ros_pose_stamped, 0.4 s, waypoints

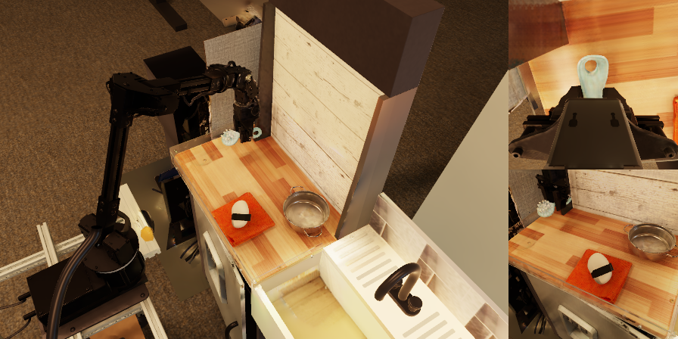R 358 148 68, 1 1 -100, -16 -99 -1, 21. Camera -3 -488 748, 35 57 -74, 85 -52 0
pose: {position: {x: 0.3582, y: 0.1479, z: 0.0684}, orientation: {x: -0.997, y: 0.080, z: -0.004, w: 0.007}}
gripper: {position: 0.0212}

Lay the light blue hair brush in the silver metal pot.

pose: {position: {x: 0.3689, y: -0.0201, z: 0.0829}, orientation: {x: -0.987, y: 0.082, z: -0.138, w: -0.007}}
gripper: {position: 0.0000}
